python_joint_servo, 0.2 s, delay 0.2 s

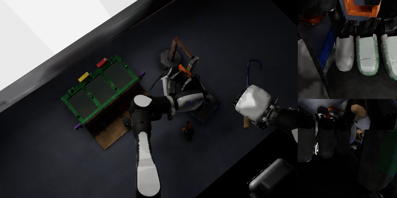R joints -64 -39 12 -120 -64 62, 240 -206 89, -4 25 -97, -100 -7 3, 20, tips 30 95 69, 32 49 73, 19 75 5, 35 73 -7, 50 72 -24. L joints 30 -114 125 100 -75 76, 465 -143 31, 38 -43 -82, -75 -66 0, 29, tips 39 -105 66, 38 -51 69, 19 -76 8, 34 -74 -5, 46 -74 -24. Camera 274 178 1218, 17 -14 -97, -62 -78 0
right.servo_j([-1.116, -0.673, 0.205, -2.089, -1.115, 1.075])
right.gripper.move(0.020)
right.move_thumb(0.030, 0.095, 0.069)
right.move_index(0.032, 0.049, 0.073)
right.move_middle(0.019, 0.075, 0.005)
right.move_ring(0.035, 0.073, -0.007)
right.move_little(0.050, 0.072, -0.024)
left.servo_j([0.519, -1.989, 2.190, 1.745, -1.306, 1.323])
left.gripper.move(0.029)
left.move_thumb(0.039, -0.105, 0.066)
left.move_index(0.038, -0.051, 0.069)
left.move_middle(0.019, -0.076, 0.008)
left.move_ring(0.034, -0.074, -0.005)
left.move_little(0.046, -0.074, -0.024)

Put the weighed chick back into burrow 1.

right.gripper.move(0.000)
right.move_thumb(0.030, 0.096, 0.068)
left.servo_j([0.450, -1.997, 2.241, 1.816, -1.446, 1.292])
left.gripper.move(0.000)
